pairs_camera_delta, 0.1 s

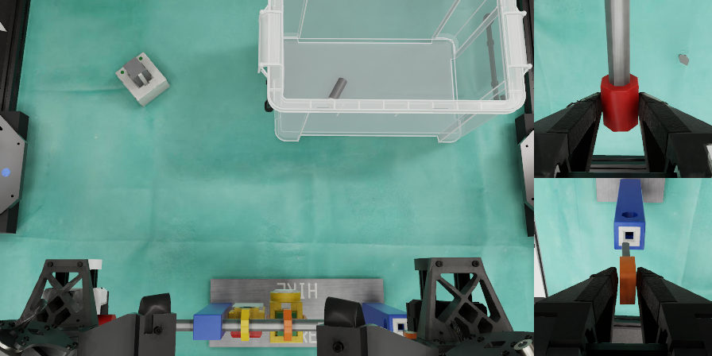R 153 157 437, -1 21 98, 0 -98 21, 9. L -196 171 516, 1 19 98, 0 98 -19, 24. Camera 687, -1 -19 -98

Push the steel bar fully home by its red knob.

R: position x=+0 y=+0 z=+0 rotation rx=+0.0 ry=+0.0 rz=+0.1 grip=-9 | L: position x=+18 y=+0 z=+0 grip=-13
